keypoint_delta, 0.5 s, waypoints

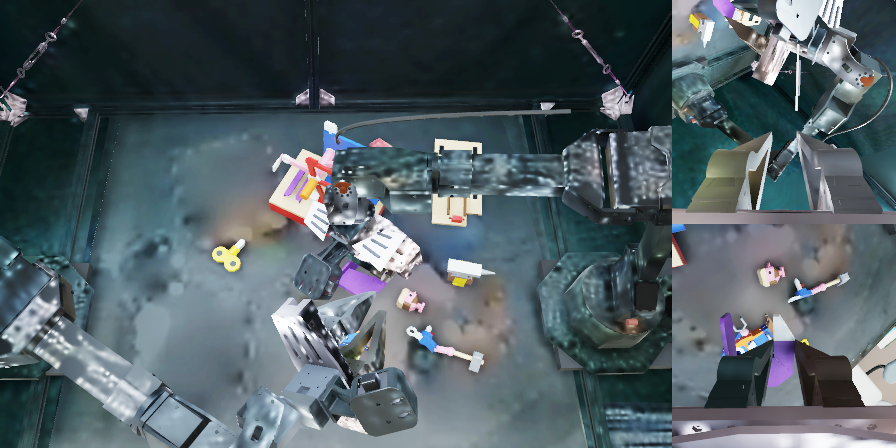R 71 784 322, 25 94 -22, 70 -33 -63, 19. L 45 602 205, 60 24 77, -44 -71 56, 22. Camera 961, 1 89 45, 100 -1 0

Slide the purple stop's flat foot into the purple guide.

R500500500513494488486506512 L510694523424472533413499556
